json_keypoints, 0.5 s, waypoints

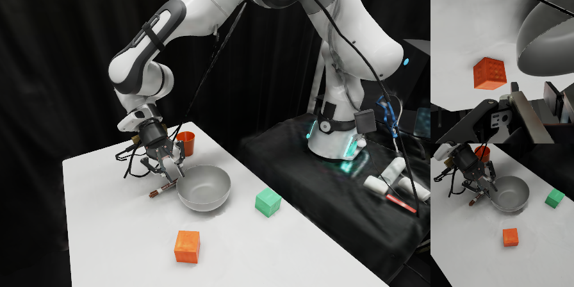R 563 -106 121, -11 75 -65, -99 -3 13, 32. Camera 705 357 554, -43 -71 -56, -85 53 -2
{"arm": {"points": [576.4, -196.2, 198.7, 588.6, -104.9, 117.5, 537.6, -106.5, 124.4]}}

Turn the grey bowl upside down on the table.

{"arm": {"points": [585.7, -195.2, 181.2, 589.3, -97.4, 107.3, 539.1, -105.5, 111.8]}}
